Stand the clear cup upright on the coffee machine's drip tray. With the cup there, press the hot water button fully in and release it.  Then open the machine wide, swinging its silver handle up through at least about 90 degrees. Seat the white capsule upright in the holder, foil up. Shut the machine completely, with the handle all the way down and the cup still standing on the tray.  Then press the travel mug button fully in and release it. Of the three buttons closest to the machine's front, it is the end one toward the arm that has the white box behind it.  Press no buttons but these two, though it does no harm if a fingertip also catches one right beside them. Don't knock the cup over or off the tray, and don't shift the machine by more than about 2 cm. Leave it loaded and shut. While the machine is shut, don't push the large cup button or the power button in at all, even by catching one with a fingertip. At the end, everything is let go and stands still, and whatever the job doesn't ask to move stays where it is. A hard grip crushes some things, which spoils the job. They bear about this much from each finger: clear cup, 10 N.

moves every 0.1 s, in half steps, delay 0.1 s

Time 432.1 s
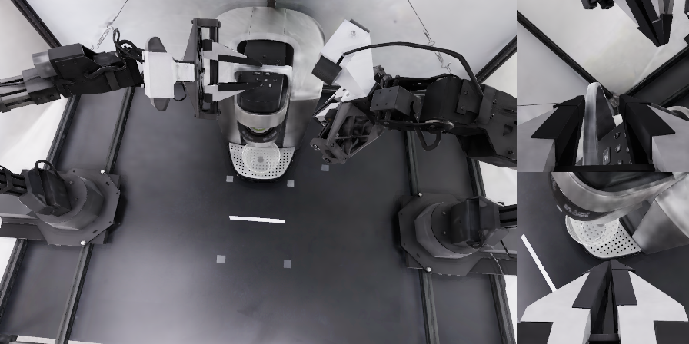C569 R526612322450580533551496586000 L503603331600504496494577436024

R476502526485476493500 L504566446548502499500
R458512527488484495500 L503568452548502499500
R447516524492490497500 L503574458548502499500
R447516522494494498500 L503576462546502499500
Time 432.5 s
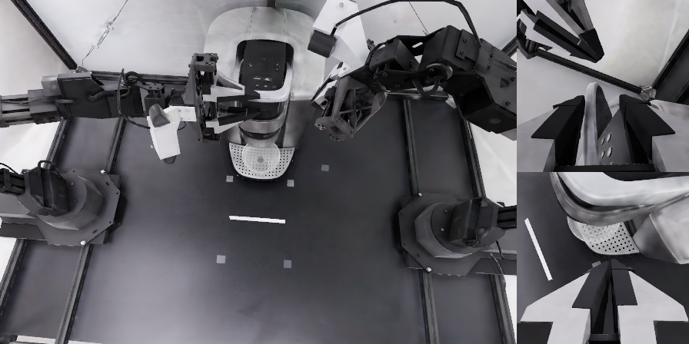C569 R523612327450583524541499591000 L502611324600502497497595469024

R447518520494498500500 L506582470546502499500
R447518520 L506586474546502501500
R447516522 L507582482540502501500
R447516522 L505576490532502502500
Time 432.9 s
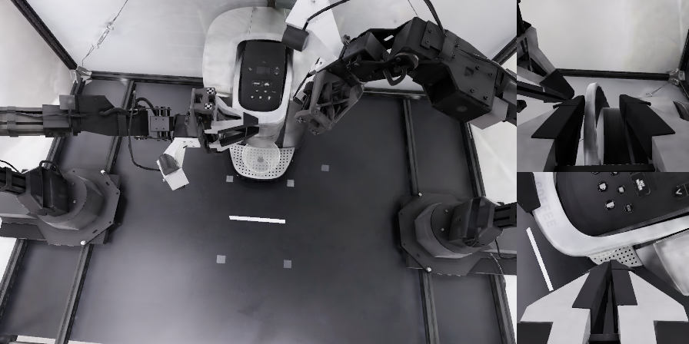C569 R516614329450584522540500592000 L502622319600500497500600503024

R449516519 L506560494522502503500
R453514519 L506548498514500503500
R467510512 L506536500
R478508505 L504530502
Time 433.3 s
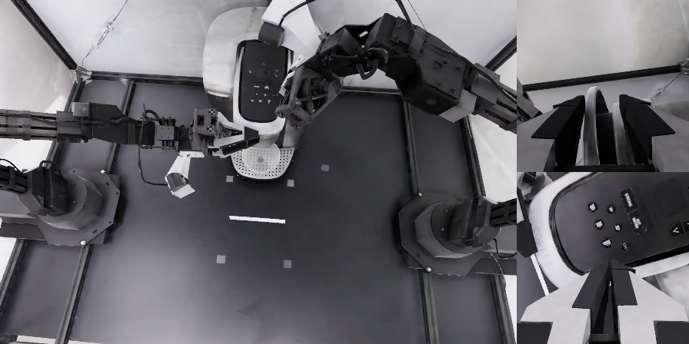C569 R510615332450584522540500592000 L502627318600500496501599517024

R484506503 L504526502494500504500
R486506501 L504524502494500504500
R486506501 L504524504494500504500
R486506501 L504524502494500506500
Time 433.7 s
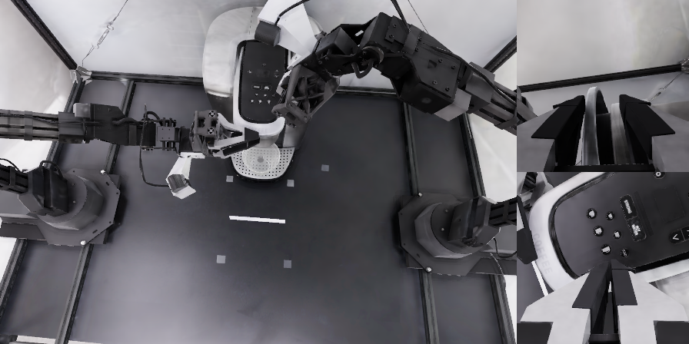C569 R510615332450584522540500592000 L502627318600500496501599517024

R490504501 L502518502496500504500
R496502502 L500512502
L502512502
L500512502
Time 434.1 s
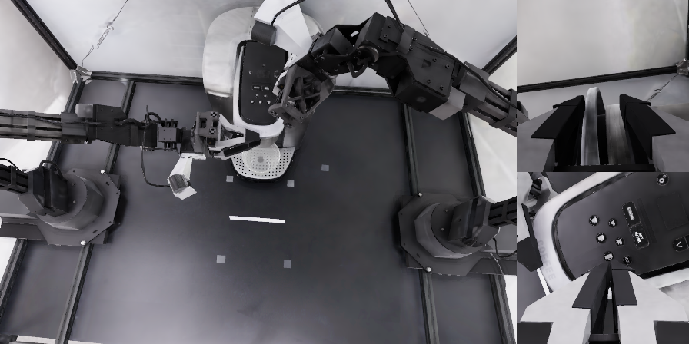C569 R508616333449584521540501592000 L503628318600500496501599516025

L500512502
L500512502
R490510501 L498504498488500505500
R482520505 L494494496480500505500
R484526503 L468490476478500505500
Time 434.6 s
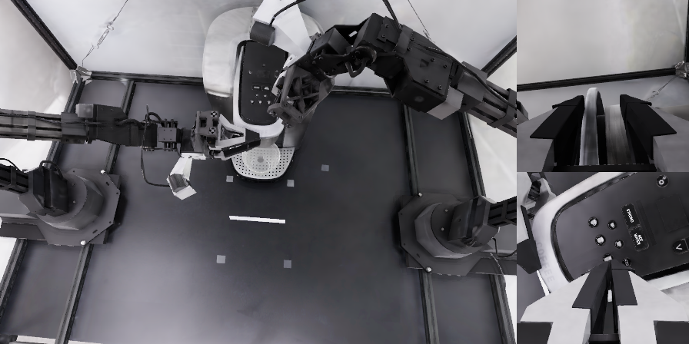C569 R507617333449584521540501592000 L502628318600501495499600509025

R494528500 L443482456480500503500
R500534498 L412480446488500501500
R502540498 L394480443496502498500
R504526498 L403482454
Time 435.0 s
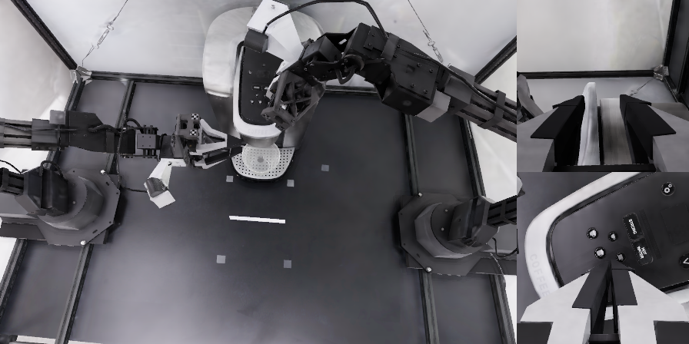C569 R505621334448582521540501592000 L489627313600504498496600501025

R506522496 L420486467
R508522495500500494500 L454490477
R508522495498500494500 L481492483
R506522496497500492500 L497492486
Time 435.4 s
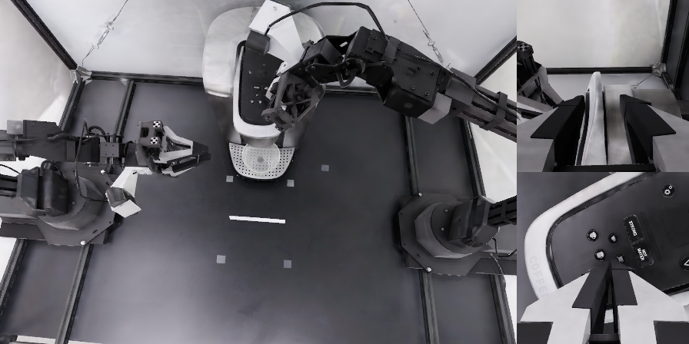C569 R505621334447582522540501592000 L479626310600504498496600501025

R508522495497500492500 L499492486
R508522497497500492500 L499492488
R506522496498500494500 L501494490
R506522496498500494500 L502496494
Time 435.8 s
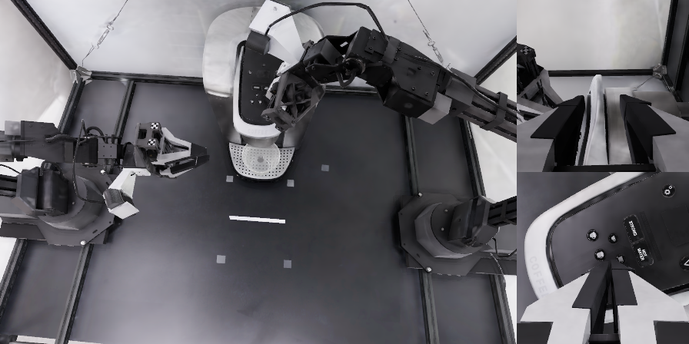C569 R505621334447582522540501592000 L479626309600503497497600501025

R508524495497500492500 L500498496
R508524495497500492500 L500498500
R508524495497500492500
R508524495497500492500
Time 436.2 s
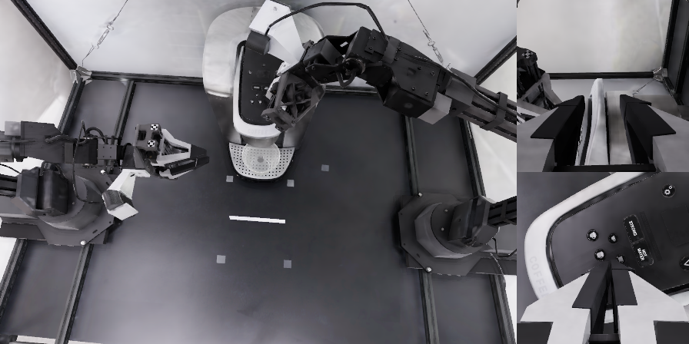C569 R505621334447582522540501592000 L479626308600503496497600501025

R508524495497500492500
R508494495497500492500 L500498502500500498536
R508464495497500492500 L500500502500500500536
R521442489 L500500502500500500524
